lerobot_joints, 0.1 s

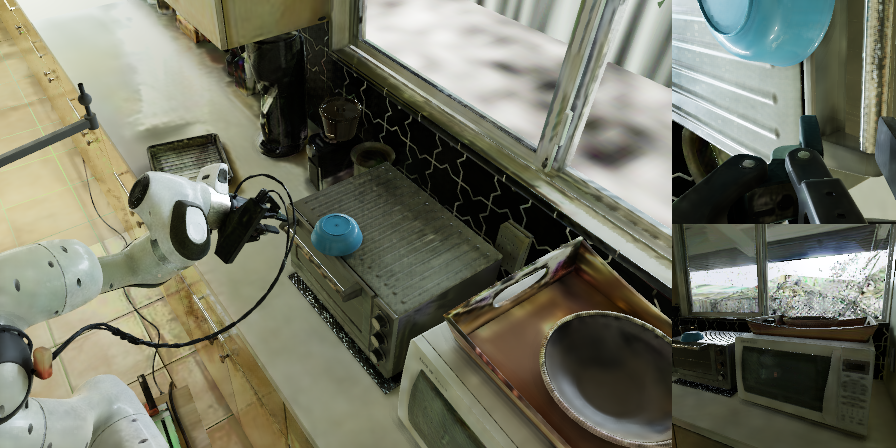R joints 13 -38 27 -150 -31 158 -28, 422 302 304, 77 8 -63, -64 -1 -77, 32. Camera 111 -570 1173, 34 64 -69, 89 -46 0
{"j1.pos": 12.6, "j2.pos": -37.6, "j3.pos": 26.9, "j4.pos": -150.2, "j5.pos": -31.0, "j6.pos": 158.1, "j7.pos": -27.7, "grip.pos": 36}

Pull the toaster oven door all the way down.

{"j1.pos": 11.3, "j2.pos": -36.8, "j3.pos": 27.3, "j4.pos": -149.9, "j5.pos": -33.6, "j6.pos": 160.3, "j7.pos": -29.3, "grip.pos": 36}
